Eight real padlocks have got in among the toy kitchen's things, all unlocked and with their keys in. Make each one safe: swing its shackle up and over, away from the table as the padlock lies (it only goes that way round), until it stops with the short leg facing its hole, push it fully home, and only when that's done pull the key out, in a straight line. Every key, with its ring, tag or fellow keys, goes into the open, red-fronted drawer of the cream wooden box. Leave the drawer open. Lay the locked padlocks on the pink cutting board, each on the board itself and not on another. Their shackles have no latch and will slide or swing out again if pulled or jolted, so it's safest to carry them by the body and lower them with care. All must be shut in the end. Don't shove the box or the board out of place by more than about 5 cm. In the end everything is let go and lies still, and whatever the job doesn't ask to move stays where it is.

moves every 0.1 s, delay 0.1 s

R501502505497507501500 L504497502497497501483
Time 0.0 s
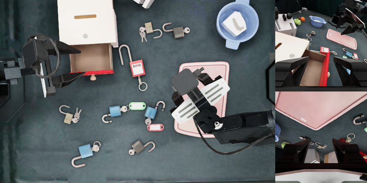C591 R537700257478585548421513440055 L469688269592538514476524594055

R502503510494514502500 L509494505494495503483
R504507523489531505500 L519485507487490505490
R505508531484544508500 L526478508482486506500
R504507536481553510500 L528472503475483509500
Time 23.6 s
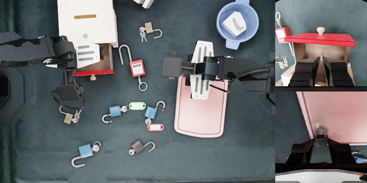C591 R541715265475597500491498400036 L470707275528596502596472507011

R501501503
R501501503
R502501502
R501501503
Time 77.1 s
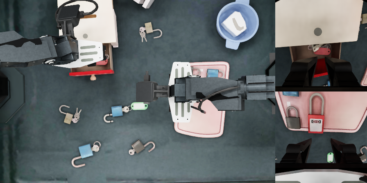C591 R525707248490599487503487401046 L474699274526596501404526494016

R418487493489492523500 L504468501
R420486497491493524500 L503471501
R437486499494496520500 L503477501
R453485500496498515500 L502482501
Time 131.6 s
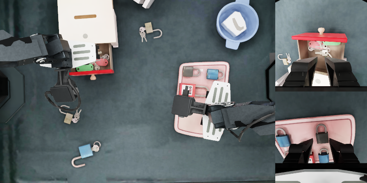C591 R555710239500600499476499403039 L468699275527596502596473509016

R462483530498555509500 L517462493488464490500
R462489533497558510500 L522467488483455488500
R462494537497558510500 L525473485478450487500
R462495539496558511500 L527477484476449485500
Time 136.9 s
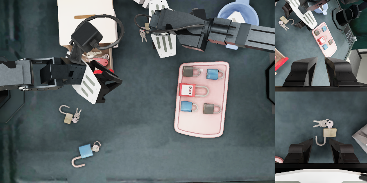C591 R518717294497600508481492598039 L494668258575566498444565551016

hold
R502501500500500499494
R501500500500500499494
R500500500501500500489
R500500500501500500489
R500500500500500500489
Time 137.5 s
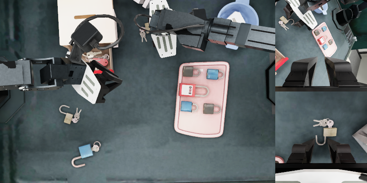C591 R518717294497600508481492598028 L494668258575566498444565551016

R500500499500500500489
R500500498500500500489
R500499499500500500494
R500500499500500500494
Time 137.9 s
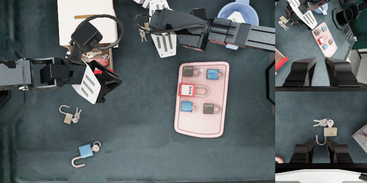C591 R518717294497600508480492598024 L494668258575566498444565551016

R500500499500500500494
R500499500500500500504
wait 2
R502499497
R504499494
R509499488
R513499482
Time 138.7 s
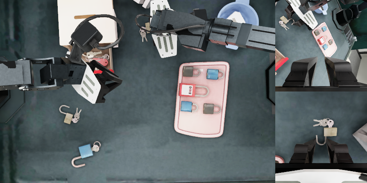C591 R519717294497600508481492598024 L494668258575566498444565551016

R515499478
R516500477
R512499482
R509500487
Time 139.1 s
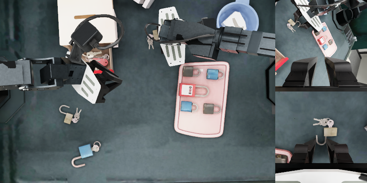C591 R525717287498600508481492598024 L494668258575566498444565551016

R504499492
R502500495
R501500496
R500499496
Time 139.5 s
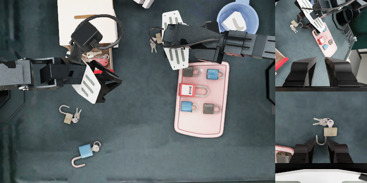C591 R526717286498600508481492598024 L494668258575566498444565551016

R500500497
R500500497
R500499497
R499499498
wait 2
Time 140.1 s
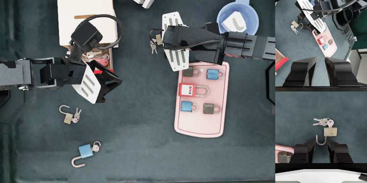C591 R526717285498600508481492598024 L494668258575566498444565551016

hold
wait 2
R500500500500500500527
R500500500500500500527
R500500500500500500518
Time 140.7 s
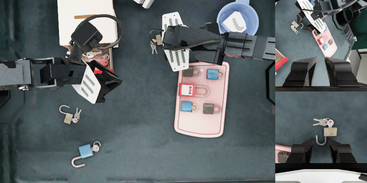C591 R526717285498600508481492598040 L494668258575566498444565551016

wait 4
R500500500
R499498500
R498491501500500499500
R496484502500500497500
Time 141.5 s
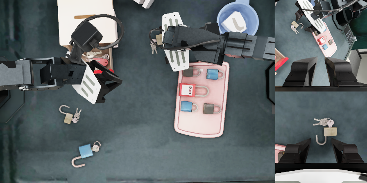C591 R527717285499600508480492598050 L494668258575566498444565551016

R487478505500500493500
R480476507500500489500
R478485508500500483500
R478492509500500481500
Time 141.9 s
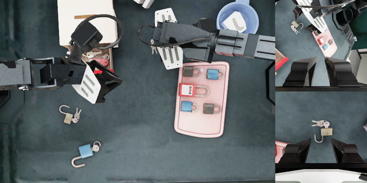C591 R523711286509599508480494598050 L494668258575566498444565551016

R484501508500501482500
R490506507500501485500
R496511505500501491500
R500514504501501496500
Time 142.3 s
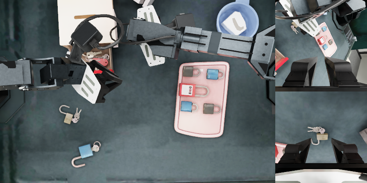C591 R518713288531595507480499598050 L494668258575566498444565551016

R501512503
R502510503
R503507502
R502504502
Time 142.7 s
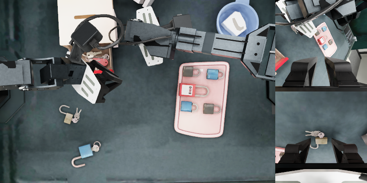C591 R518716289531595508480499598050 L494668258575566498444565551016

R502503502
R502501502
R501501502
R501500502
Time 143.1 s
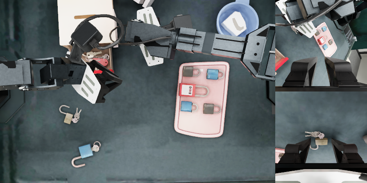C591 R519717289532595508480498598050 L494668258575566498444565551016

R501500502
hold
R500500501500500500460 L500500500500500500523
R500500500500500500460 L500500500500500500523
R500500500500500500463 L500500500500500500512
R500500500499500500472
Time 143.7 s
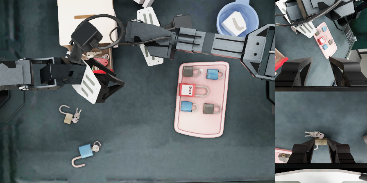C591 R519717289532594508480498598029 L494668258575566498444565551038

R500500500499500500472
R500500500500500500472
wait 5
R499493501
R499488501
R497473501500497501490
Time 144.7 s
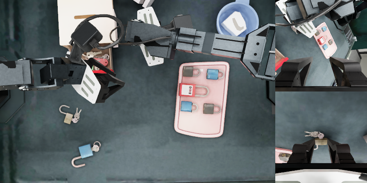C591 R520717289533594508480499598029 L494668258575566498444565551038

R494459501500494503490
R489449498501480509490
R484446495502466514490
R480452488505451517490
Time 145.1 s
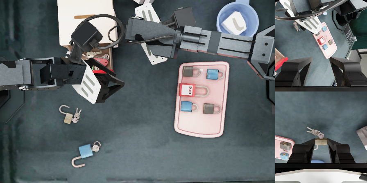C591 R518704289526596513460498592029 L494668258575566498444565551038

R478460481507442518490
R478466477510437517490 L500490498495496500500
R479468475513436516490 L499480497490492499500
R481469472516436514490 L497469493477483496500
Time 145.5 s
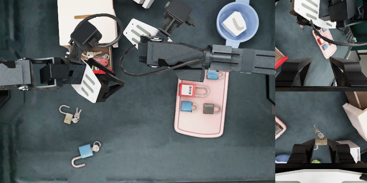C591 R512693282491596528410481538029 L494666258575566498441568544038

R482469469519436513490 L495463489467476493500
R485468464522438513490 L503480487466477493500
R489468460524438512490 L511498487470480493500
R493467456527439513490 L514510490482489496500
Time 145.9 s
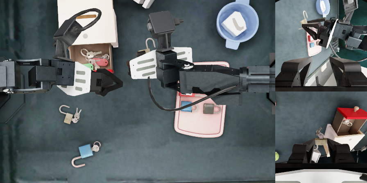C591 R508684271455585529415470457029 L495657256582557496443582495038

R497468452528440514490 L513516492492496499500
R502469450529443514490 L508513496
R505470448530446515490 L503510496
R506477458523460513490 L500508497
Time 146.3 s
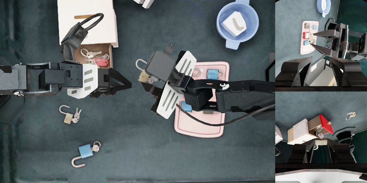C591 R510675256427567513471487405029 L499659255584554496446583488038

R505483467515472510490 L499507497
R503490482507486506490 L499506497
R500494489502494504490 L499506498
R499496493500497502490 L499505498
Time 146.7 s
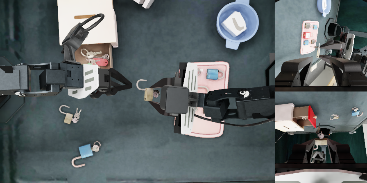C591 R512672250420560505493499400029 L499660255584554496446583488038

R499497493 L499504498
R499497493
R498497494
R498496495
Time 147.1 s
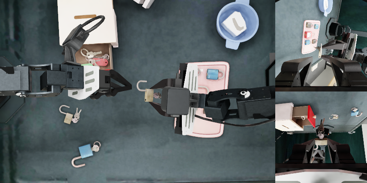C591 R512671249420560504494499400029 L499661254583555495445582488038

R498497497
R499498499
R499498499
hold
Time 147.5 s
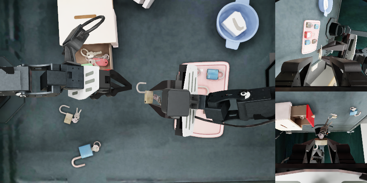C591 R512671248420559503495498400029 L499661254583555495445582488038

hold
hold
hold
hold
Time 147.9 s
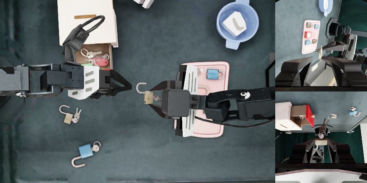C591 R512671248420559503495498400029 L499661254583555496445582488038

hold
hold
hold
hold
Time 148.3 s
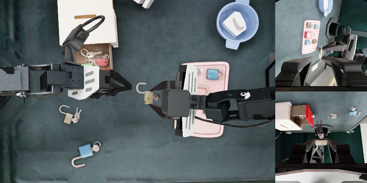C591 R512671248420559503495498400029 L499661254583555496445582488038

hold
hold
hold
hold
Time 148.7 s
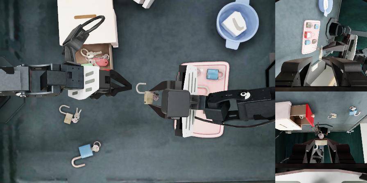C591 R511671248419559503495498400029 L499661254583555496445582488038

L508504499500500500494
L515511499500500500494
L520512499500500499489
L522508498500500498489
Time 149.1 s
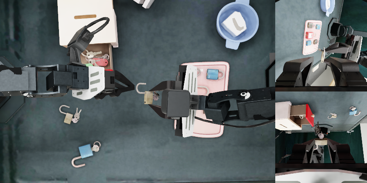C591 R511671248419559503495498400029 L501665254582556495443582487031

L518503499500500498489
L513499499500500498489
L508496500500500498489
L504495500501500498491
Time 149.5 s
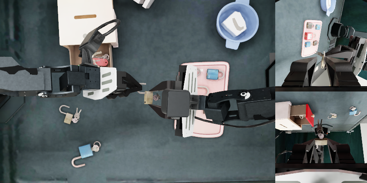C591 R511671248420559503495498400029 L506668254583556496444582487015

L503495499503502499493
L502497499506504499495
L502496499519514498500
L502495499532522497500
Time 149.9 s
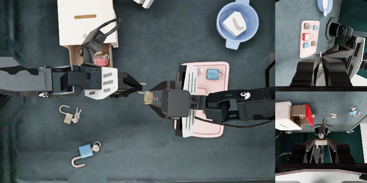C591 R511671248420559503495498400029 L507666254584554496446584499002

L502495498543529497500
L502495498550533496500
L502496496554536496500
L502497495554536496500
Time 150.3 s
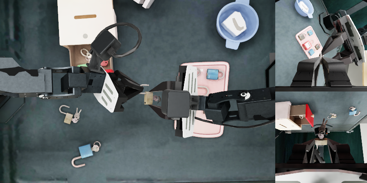C591 R511671248420559503495498400029 L508665253584554496458570558002

L501499494553536497500
L500500494554536496500
L500500494553536496500
L499502494553535496500
